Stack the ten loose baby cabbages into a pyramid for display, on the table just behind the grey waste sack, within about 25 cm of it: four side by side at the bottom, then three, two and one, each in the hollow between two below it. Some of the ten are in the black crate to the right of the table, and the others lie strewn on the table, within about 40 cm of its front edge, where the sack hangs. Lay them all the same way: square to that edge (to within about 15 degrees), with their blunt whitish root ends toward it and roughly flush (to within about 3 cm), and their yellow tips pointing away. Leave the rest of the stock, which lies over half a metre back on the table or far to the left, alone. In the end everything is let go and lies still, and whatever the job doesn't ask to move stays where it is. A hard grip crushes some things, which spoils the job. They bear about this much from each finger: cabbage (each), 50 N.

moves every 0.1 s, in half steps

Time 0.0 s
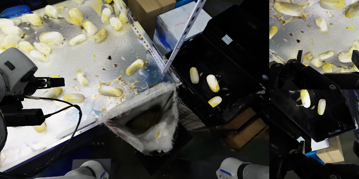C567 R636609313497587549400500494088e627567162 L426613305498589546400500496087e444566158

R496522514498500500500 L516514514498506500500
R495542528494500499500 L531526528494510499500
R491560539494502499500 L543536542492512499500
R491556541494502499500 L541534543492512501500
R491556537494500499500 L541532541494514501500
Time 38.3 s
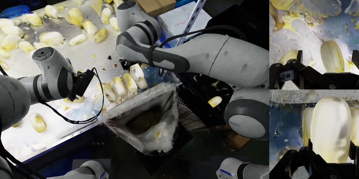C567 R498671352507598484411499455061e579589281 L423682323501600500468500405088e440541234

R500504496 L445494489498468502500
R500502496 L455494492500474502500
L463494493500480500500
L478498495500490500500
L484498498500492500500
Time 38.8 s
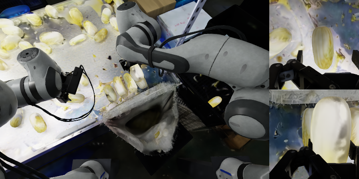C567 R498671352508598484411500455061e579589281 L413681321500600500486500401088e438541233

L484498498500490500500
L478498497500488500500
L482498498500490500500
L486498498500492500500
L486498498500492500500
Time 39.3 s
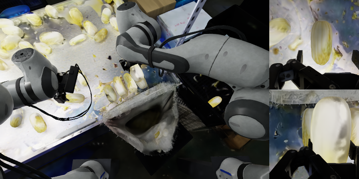C567 R498671352508598484411500455061e579589281 L409680321500600500496500400088e438541233

L484498498500492500500
L488498499
L492500499
hold
hold
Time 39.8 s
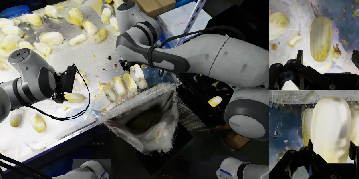C567 R498671352508598484411500455061e579589281 L407680320500600500498500400088e437541234

hold
L494522501
L490544503
R500524500 L489560505
R500550502 L493558507500502500500
R498568504 L495554505
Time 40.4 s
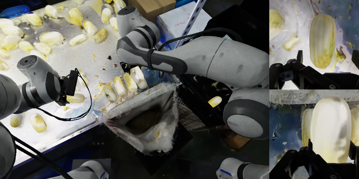C567 R498678352508598484411500455061e579590281 L405692320500600499497499400088e435544243

R498566504 L498556504
R498552502 L500552502
R498546502 L502546502
R498536504 L500534504
R500526504 L500526504
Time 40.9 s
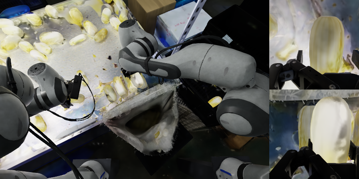C567 R498690352508598483411500455061e578594283 L405703320500600499497499400088e433549254

R498510504 L500514504502500500460
R498504502 L500506502502500500460
R498502502502498500514 L500502500500500500460
R500502502502500500508 L500502500500500500460
R500502502502500500508 L500502500500500500460
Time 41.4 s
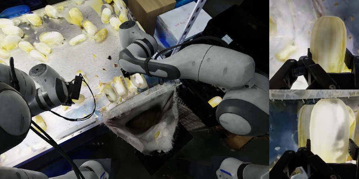C567 R498691352508598484411500454068e578594283 L405705321500600499497499400056e433549255

L500502500500500500460
R500494500 L500492500500500500460
R500482500 L500480500500500500460
R500454500 L500452500500500500460
R500438498 L500432498
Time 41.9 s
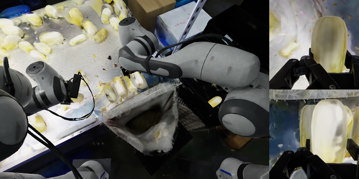C567 R498685352508599485411500454068e578592282 L405699321500600500497500400053e434547251

R498414498 L500410496
R500402498 L500398496
R500438498 L500434498
R500484496 L502480498
R498518500 L500514500
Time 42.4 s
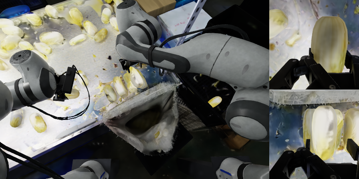C567 R498670352508598485411500454068e579587280 L405684320500600499497499400053e436542237

R498506502 L500506504
R500496502 L500492502
L500494500
hold
hold
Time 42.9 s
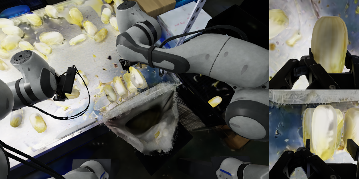C567 R498670352508598485411500454068e580587280 L405684321500600499497499400053e436542237

hold
hold
R518504486500494500519 L523496507500510500490
R540510473500488502519 L547492514500518500490
R555512460502484502517 L565488516500522500490
R558512457502484502507 L561488514500522500490
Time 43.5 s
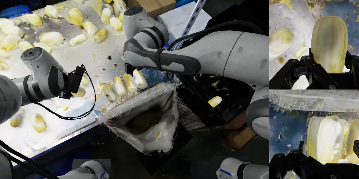C567 R506672347509599486416499446088e586576277 L415682324500600500484500401053e438542236

R554514456502484500500 L559488513500524500490
R554514458502482502500 L561488516500524500490
R557514461504482502500 L561488516500524500490
R559514459504484502500 L559486515500524500490
R557514459502484500500 L561488516498524500490
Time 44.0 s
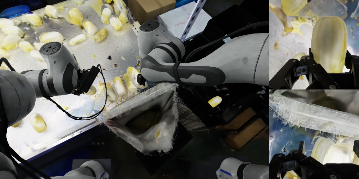C567 R520676336510599488426499433088e595562269 L432680328500600500461500408053e441542235

R555512460502484502500 L560486518498522500490
R557512467502484502500 L560488518500522500490
R560514467502484502500 L560490518500524498490
R562514469502482502500 L562490518498524498490
R562512473502482502500 L562488520498524500490
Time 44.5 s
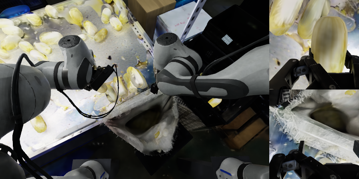C567 R536679328510599491438499422088e603553261 L449676332500600500441500419053e444542236

R565512478502484502500 L562488520500524500490
R562512484502484502500 L560490518500524500490
R564514488502484502500 L558490517500522500490
R565512492502484502500 L560490518498522500490
R567512496502484502500 L562490518498524500490
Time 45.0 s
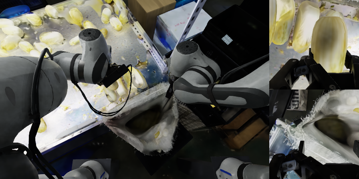C567 R553683325510599494451499413088e609548255 L465673336500600500425500434053e447542239

R568512500502482502500 L560488520498524500490
R566514502502482502500 L560488520500524500490
R566514502502484502500 L560490518500524500490
R568512502502484502500 L554502517500522500490
R568512502502484502500 L548512516498520502490
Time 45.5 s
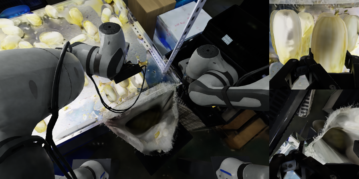C567 R570686326509600496465499406088e614546251 L481672341500600500412500452053e450544244

R568512504502484502500 L525532511498510502490
R566514502502482502500 L509544505
R566514502502482502500 L498552502
R566512502502484502500 L500552502
R566514504500484502500 L502550502
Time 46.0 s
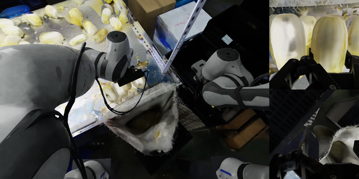C567 R588690327507600498481499402088e618545250 L483684341500600499411499455053e452548252

R566514504500482502500 L500548504
R566516504502482502500 L500536502
R564518502502484502500 L500526502
R564520502502484500500 L502510502
R564520504500482502500 L500506502
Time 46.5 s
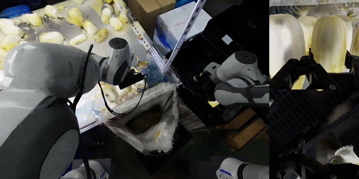C567 R605694328506600499497499400088e622545251 L484691341500600499411499454053e453550257

R564522506500482502500 L500500502502500500514
R564524506500484502500 L500500502502502500508
R558528503502484502500 L500500500500502500508
R558532501500482502500
R556538503500482502500 L500482500
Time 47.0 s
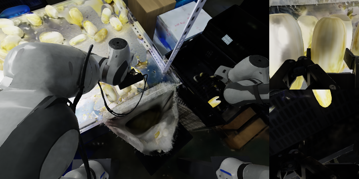C567 R621702329504600500513499401088e627548257 L483691342499600500411499455061e453550256

R552544506500484502500 L500464500
R546550506502484502500 L500440498
R544552503500484502500 L500434496
R544550503500482502500 L486440500
R543550507500482502500 L471450503
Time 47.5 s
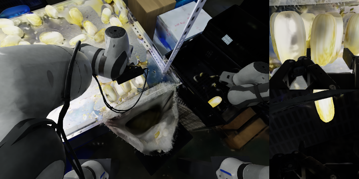C567 R634714330502600500529499404088e635555269 L482676342499600500411499455061e451546248

R546552506500484502500 L449478508500498500527
R544554503500484502500 L437498508500498500527
R544552505500482502500 L430512510500498500525
R544550505500482500500 L434508512500498498516
R544550505500484500500 L436508512500500498507
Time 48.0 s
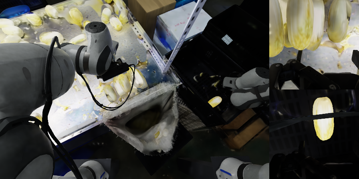C567 R646728331501600499544499410088e643565278 L465675345500600500412500453088e447545247

R542552505500484502500 L436508512
R524530505500490502500 L434510514500498500500
R508508503 L436510514
R492494501 L436510514
R494496497 L436510514
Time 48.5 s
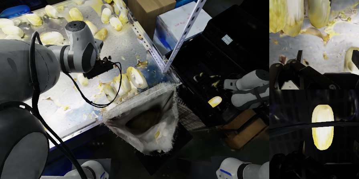C567 R650733332500600499549499413088e647570282 L447677348500600500412500452088e444546249

L434508514500498500500
L434508514
L436508512
L436510512500498498500
L440508513
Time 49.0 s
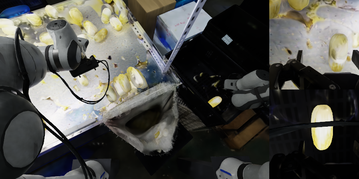C567 R650733331500600499549499413088e648570282 L429679351500600500414500450088e440548253

L450508512
L463506509
L481504506
L481504504
L483504504
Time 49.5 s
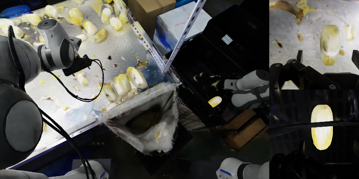C567 R650733331500600499549499413088e648570282 L421680353500600500414500450088e438549255

L477504503
L482504502
L488502503
L488502503498498500500
L485504504
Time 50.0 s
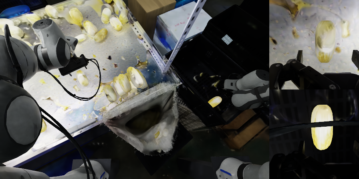C567 R650733331500600499549499413088e648570282 L417680354500600500414500449088e437549256

L485504504
L492504501
hold
hold
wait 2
R496522503500498500500 L496522503
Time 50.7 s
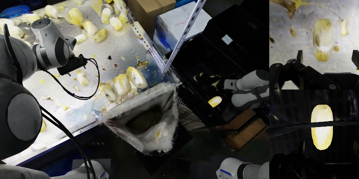C567 R650734331500600499549499413088e648571283 L415681354500600499414500449088e436551258

R493544505500496500500 L489544507
R495562507502494500500 L487560510
R501562508 L489558511
R503558506502496500500 L495552507
R501558506 L498554504
